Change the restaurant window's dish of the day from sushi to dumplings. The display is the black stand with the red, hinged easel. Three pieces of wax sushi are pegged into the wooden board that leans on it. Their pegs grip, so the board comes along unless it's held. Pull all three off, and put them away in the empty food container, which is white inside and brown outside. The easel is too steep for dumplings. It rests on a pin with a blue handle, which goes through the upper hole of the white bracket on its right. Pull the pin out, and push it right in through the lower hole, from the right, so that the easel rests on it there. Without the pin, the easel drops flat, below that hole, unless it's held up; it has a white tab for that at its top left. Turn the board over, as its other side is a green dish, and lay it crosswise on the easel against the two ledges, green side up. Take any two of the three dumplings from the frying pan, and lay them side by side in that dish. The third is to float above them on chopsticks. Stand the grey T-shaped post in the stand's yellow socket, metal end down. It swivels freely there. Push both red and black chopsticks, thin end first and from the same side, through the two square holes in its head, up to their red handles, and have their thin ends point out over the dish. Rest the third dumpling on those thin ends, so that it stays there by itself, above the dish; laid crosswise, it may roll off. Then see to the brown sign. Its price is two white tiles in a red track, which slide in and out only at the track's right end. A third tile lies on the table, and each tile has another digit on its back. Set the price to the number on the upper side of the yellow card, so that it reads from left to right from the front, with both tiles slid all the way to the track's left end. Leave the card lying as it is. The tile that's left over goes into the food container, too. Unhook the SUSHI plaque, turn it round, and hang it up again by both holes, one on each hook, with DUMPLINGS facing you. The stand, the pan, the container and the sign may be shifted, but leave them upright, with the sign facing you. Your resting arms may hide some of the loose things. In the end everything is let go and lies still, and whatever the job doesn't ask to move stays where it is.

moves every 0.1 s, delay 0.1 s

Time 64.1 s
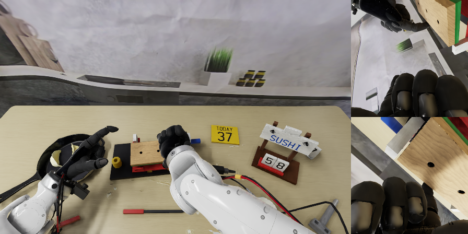C546 R493630342498598522513522403069e568586246 L454608326599483501499500600083e396582223

R503499502
R502499502
R501499502
R501499502
R501499502
R501499501
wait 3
R500496498498500508490
R499492495497499516490
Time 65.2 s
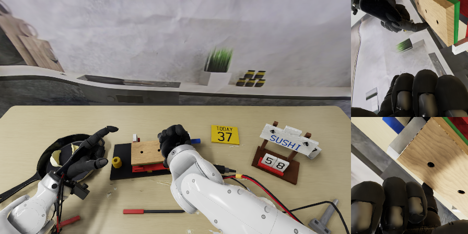C546 R493629342493598521512521403069e569586245 L454608326599483501499500600083e396582223

R501491493497499519490
R500492492497500519490
R500492492496500518490
R499492492496500518490
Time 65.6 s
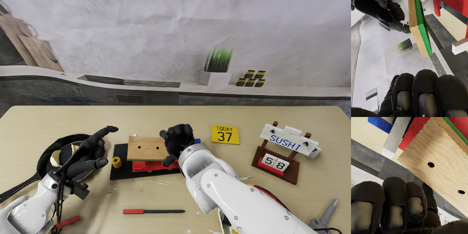C546 R492626339466593515508519402069e573588239 L454608326599483501499500600083e396582223

R500491493497500518490
R500492492497499519490
R501493492496500519490
R501493493496500518490
